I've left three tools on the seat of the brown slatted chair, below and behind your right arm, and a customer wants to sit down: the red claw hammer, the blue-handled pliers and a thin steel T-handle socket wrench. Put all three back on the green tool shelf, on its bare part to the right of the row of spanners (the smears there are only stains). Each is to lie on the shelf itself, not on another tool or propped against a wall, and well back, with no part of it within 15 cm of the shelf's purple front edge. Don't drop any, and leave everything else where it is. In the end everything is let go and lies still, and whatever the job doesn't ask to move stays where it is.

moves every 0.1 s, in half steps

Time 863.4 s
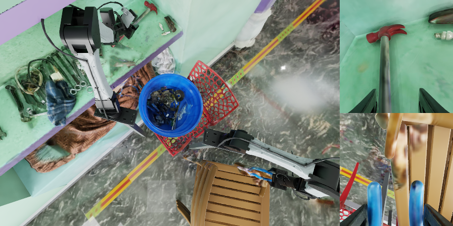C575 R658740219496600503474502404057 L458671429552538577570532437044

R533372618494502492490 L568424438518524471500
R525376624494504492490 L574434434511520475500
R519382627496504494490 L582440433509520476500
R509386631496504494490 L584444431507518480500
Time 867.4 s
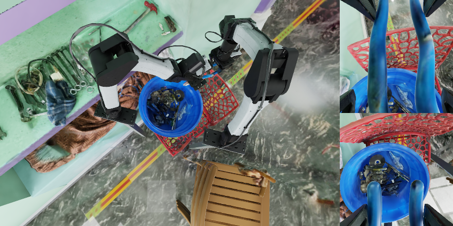C575 R564671357500600498550499413057 L546676349560572534547503412091

R502486504 L528468510501500488500
R502488504 L526470509501500488500
R502490502 L526470509501500488500
R500492502 L526470509499500490500
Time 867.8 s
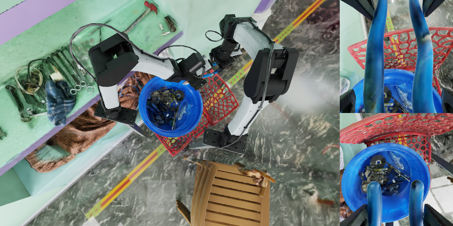C575 R564671358499600499548499412057 L546675349560572535547503412092

R500492502 L524472509499500490500
R500492502 L524470509499500490500
R502492502 L524472509499500490500
R502492502 L524472509501500490500
R502492502 L524472509501500490500
R500492502 L524472509501500490500
R500492502 L524472509501500490500
R500492502 L524472509501500490500
R502492502 L522476507498500492500
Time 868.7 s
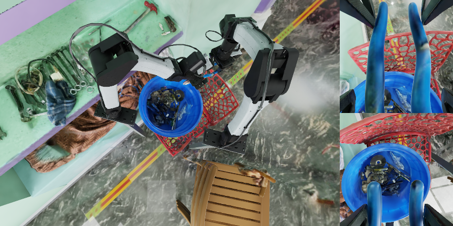C575 R564671358499600499548499412057 L547674349562571535547503412092

R500492502 L514484505498500494500
R500494502 L506494500
R500494502
R502494502
R500494502
R500494502
R500494500
R500494500
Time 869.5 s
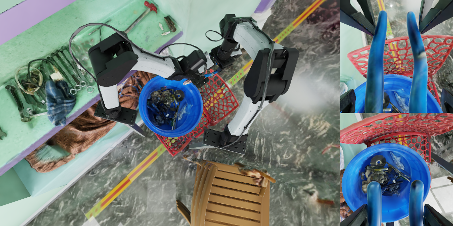C575 R564671358499600499548499412057 L549672350563569534547501412092

R500494500
R500494500 L502500502500500500460
R502494500 L502498502500500500460
R500494500 L502498502500500500460
